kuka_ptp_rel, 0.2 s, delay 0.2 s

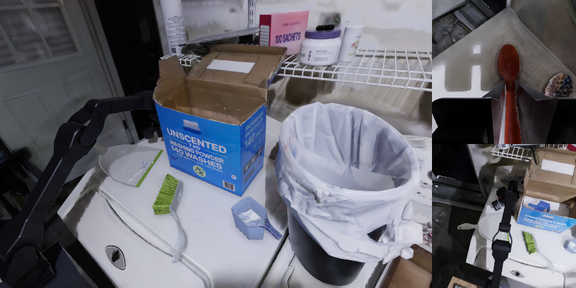R joints 8 143 128 -49 -19 -38, 567 135 18, 35 38 -86, 76 -64 2, 12. Camera 106 -514 487, 63 54 -57, 61 -79 -7

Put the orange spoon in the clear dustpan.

PTP_REL {A1 0.38, A2 -2.75, A3 -0.67, A4 -0.55, A5 1.84, A6 0.23}
GRIP(0.0)
